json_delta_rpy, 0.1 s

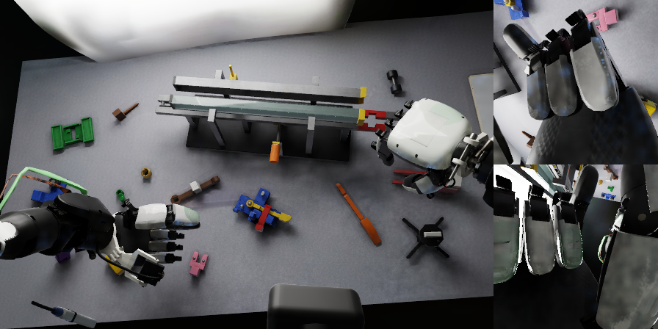R 343 -138 168, -45 54 -71, -73 -69 -5, 29, tips 48 100 69, 50 47 74, 23 76 8, 36 74 -7, 49 74 -22. L 247 200 133, 63 -75 -20, -17 12 -98, 19, tips 27 -102 63, 26 -57 65, 13 -81 3, 28 -79 -10, 44 -78 -23. Camera 142 22 852, 28 12 -95, 7 -99 -11

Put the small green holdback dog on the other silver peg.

{"right": {"grip": 0.37}, "left": {"position": {"x": 0.9, "y": 3.3, "z": 1.3}, "rotation": {"roll": 2.0, "pitch": -2.4, "yaw": -2.4}, "grip": 0.26}}
